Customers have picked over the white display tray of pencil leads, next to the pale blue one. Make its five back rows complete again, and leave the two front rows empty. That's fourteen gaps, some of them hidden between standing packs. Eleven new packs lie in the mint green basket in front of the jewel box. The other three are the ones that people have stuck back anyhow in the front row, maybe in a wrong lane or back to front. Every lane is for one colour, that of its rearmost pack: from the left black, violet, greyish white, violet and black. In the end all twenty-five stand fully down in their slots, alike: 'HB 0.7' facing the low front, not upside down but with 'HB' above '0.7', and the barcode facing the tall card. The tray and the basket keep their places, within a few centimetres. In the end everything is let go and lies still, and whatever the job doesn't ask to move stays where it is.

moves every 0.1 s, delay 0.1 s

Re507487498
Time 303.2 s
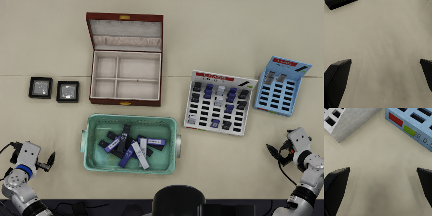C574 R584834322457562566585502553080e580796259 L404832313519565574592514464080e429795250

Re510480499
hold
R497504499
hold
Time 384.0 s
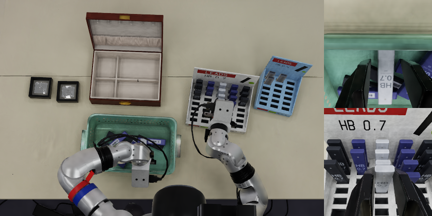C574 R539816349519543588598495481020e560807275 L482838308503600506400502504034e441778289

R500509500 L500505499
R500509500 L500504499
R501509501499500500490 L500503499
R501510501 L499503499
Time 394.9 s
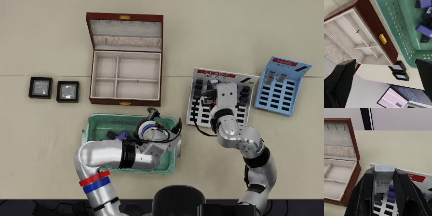C574 R529783349491536593600504507019e563792287 L480805326483588544456533417069e451763294

R522529488496517494490 L498510480476493470500e468513480
R516527490496513496490 L499506486478494470500e472509479
R514526491495512496490 L500506486478494470500
R512521493496510496490 L502507487479495473500
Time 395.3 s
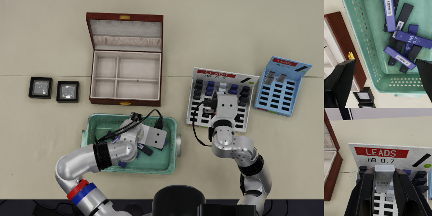C574 R536793346510542590599498490019e561798284 L475810320510598515477517404069e440769288

R509518493497508497490 L502503490483495476500
R506511496498505498490 L502500493487496480500
R503505498 L501500494489497484500e493498491
R501502500 L503498497494499490500e497495495
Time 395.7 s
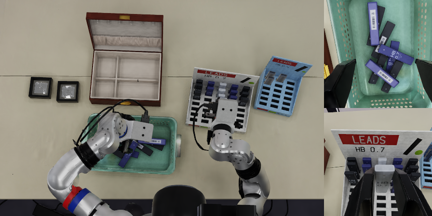C574 R538797344517544588598495483019e561801282 L474812318532595499488503401069e436772284

L504500496496501494500
L505501496498502497500
L503500497
L503500497
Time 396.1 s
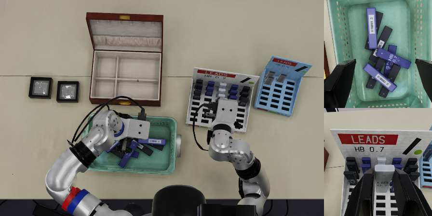C574 R538797344517544588598495483019e561801282 L474812318535594497488501401069e435771283

L503500498
L502500498
L502500499
hold
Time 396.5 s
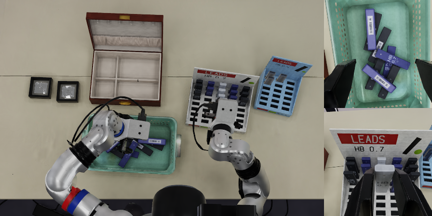C574 R538797344518544588598495483019e561801282 L474812317536593496487500401069e435771283

hold
hold
R501511500 L496502503501493498464
R502523501500501500490 L492504507501485496464
R501532502 L485507509501475495478
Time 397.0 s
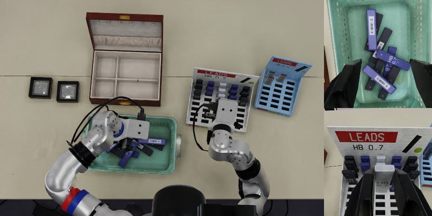C574 R539802344519545587598495482019e561803280 L473813318538592499495501400038e434772281

R500534504 L481508511502468495500
R501529504 L480515499498465502500
R501523503 L483519487493464508500
R499511502 L482521485487468516500
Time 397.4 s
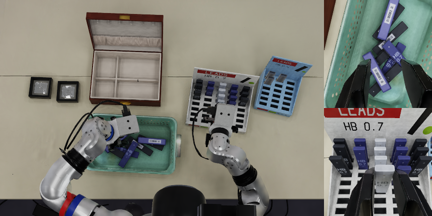C574 R539813345519545587598495481019e561807275 L467818318536593513534500406034e433773280

R499504501 L480522488483471521500
L478519498482476523500
L474518504481479523500
L474514508485484520500
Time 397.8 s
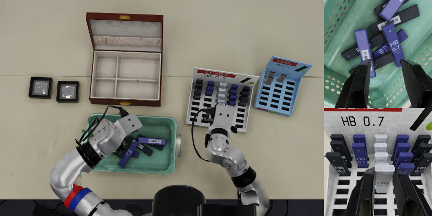C574 R539814345519544588598495481019e561808274 L464823317511599501559494420034e439775287

L476514505487486517500
L482509502493491511500
L489504501497496506500
L493500501500499503500
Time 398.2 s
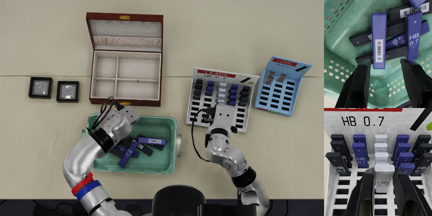C574 R539814345519544588598495481019e561808274 L460827318498600491568494427034e445773292

L495499501
L496499502
L496499502
L497499502
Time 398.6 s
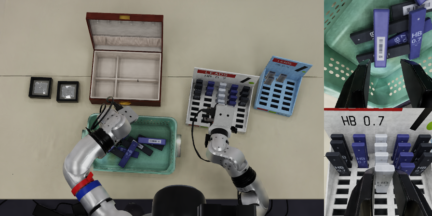C574 R539814345519544588598495481019e561808274 L459827318497600491569495427034e445773292

L498499501
hold
hold
hold
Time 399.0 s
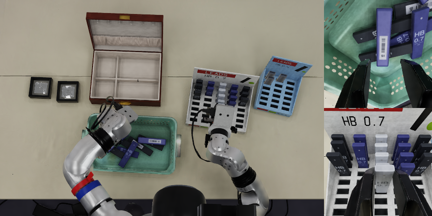C574 R539814345519544588598495481019e561808274 L458827319496600491569496427034e445774292

R500501500 L500503500
R500502500 L500506500501500500500
R500503500 L500509500502500500500
R500503500 L502509500
R500503500 L503507500502501499500
R500503500 L503507501
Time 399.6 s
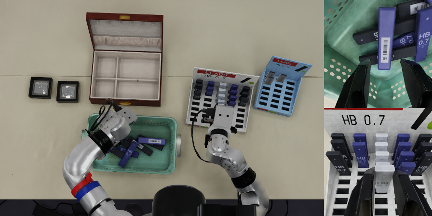C574 R538815345519544588598495481019e561808273 L458830318496600493569498427034e444776292

R500503500 L502507501502501499500
R501504500 L501508501
R500504500 L502508500
R500506500 L503508500
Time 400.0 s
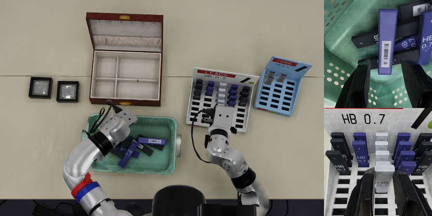C574 R538815345519544588598495482019e561808273 L458832318496600495569499427034e444778291

R500506500 L503509500501500499500e500500500
R500506500 L502508501e500498501
R500507501 L504507497
R500509501 L502506498
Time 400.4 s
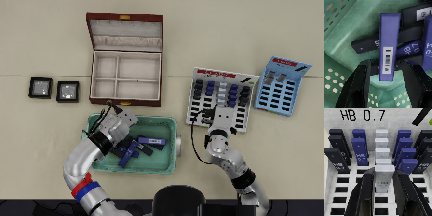C574 R539817345519544588598495481019e561809272 L458834319496600496569500427034e444778291

R500508501 L502505498
R500508501 L502505497
R500509501 L503505497
R500510500 L503504498
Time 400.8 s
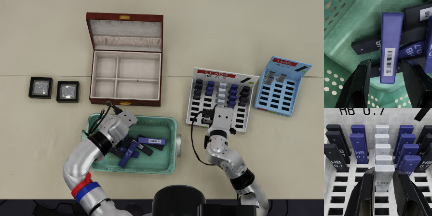C574 R539819345519544588598495481019e561809272 L458835319496600496569500427034e444778291

R500508500 L504503498e501495502
R500505500 L503503498e501495501
R500503501 L503503496
L501503497
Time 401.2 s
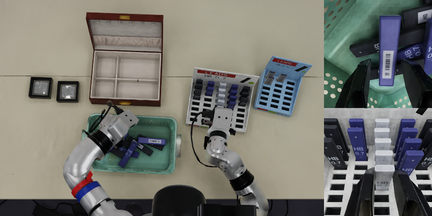C574 R539821345519544588598495481019e561810271 L458836318497600496568499427034e444777291

hold
hold
hold
hold
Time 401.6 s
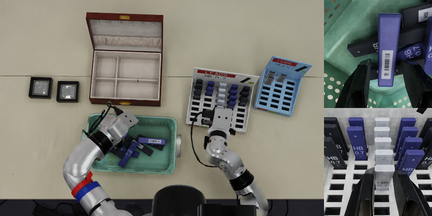C574 R539821345519544588598495481019e561810271 L458836318497600495569499427034e444778291

hold
hold
hold
R500499500500500500514 L500499500500500500474
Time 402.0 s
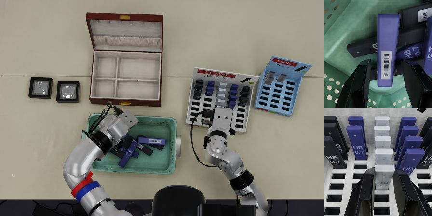C574 R539822345519544588598495481020e561810271 L458836318497600496569499427034e444777291

R500499500500500500509 L500499500500500500474
R500500500500500500505 L500500500500500500487
L499500500500500501490
L500500500500500500490
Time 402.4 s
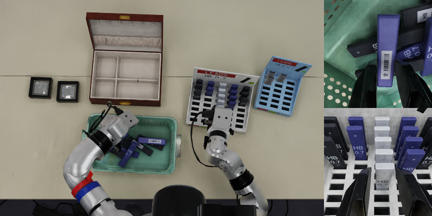C574 R539822345519544588598495481029e561810271 L458836318497600496568499427019e444777291

L500500500500500500490
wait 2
R500496498 L500488500
R500492497 L500477500
R499488496 L501460501502502501490
R500486495 L501450501503504503490
